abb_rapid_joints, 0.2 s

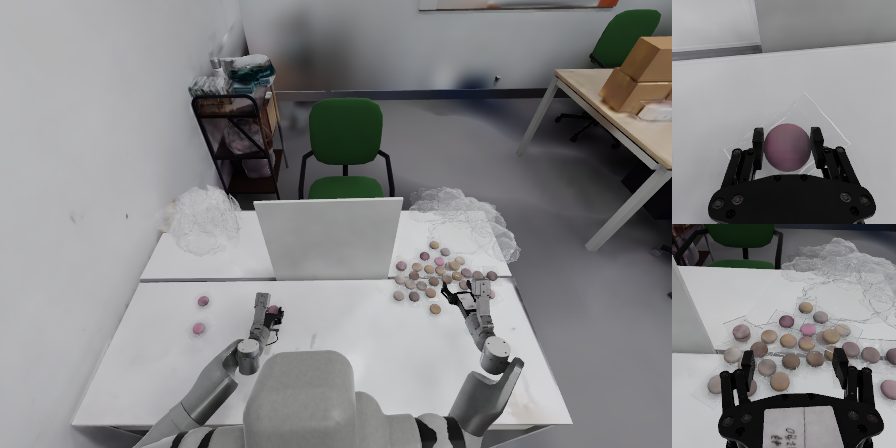R joints -8 13 45 -125 4 49 44, 424 -443 229, 96 1 -28, 1 -100 3, 70. L joints -2 45 34 -123 -59 31 44, 452 173 68, 83 -11 -55, -14 -99 -1, 42. Camera -73 -46 1124, 66 -2 -75, -5 -100 -2
T_ROB_R: MoveAbsJ [-8.1,13.3,44.6,-125.1,3.6,48.8,44.4], vmax, fine, tool0;
T_ROB_R: g_MoveTo 69.8;
T_ROB_L: MoveAbsJ [-2.1,44.6,34.0,-122.6,-59.4,30.6,43.7], vmax, fine, tool0;
T_ROB_L: g_MoveTo 41.7;

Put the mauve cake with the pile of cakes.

T_ROB_R: MoveAbsJ [-8.3,13.2,44.9,-125.0,3.6,48.6,44.3], vmax, fine, tool0;
T_ROB_L: MoveAbsJ [-8.3,38.1,41.3,-120.4,-56.2,34.7,41.8], vmax, fine, tool0;
T_ROB_L: g_MoveTo 37.6;
